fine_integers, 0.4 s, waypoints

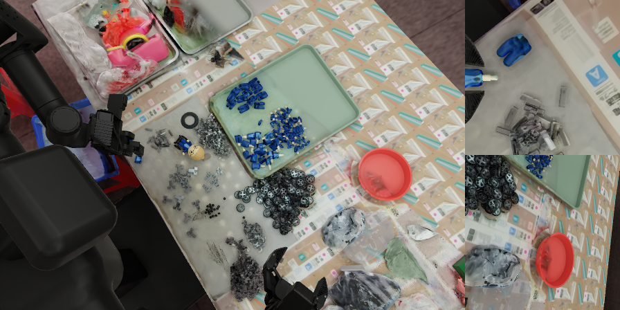R 372 -331 223, 77 21 -60, 27 -96 0, 108. L 162 227 41, 7 -2 -100, 78 -62 7, 26. Camera 245 -191 1117, 15 20 -97, 81 -59 0
37239,-33115,22272,-26834,-3611,-13370,10800,16170,22740,4115,27782,13516,893,2562

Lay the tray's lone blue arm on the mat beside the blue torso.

37239,-33115,22272,-26834,-3611,-13370,10800,29615,17389,8898,28878,11110,1498,2612
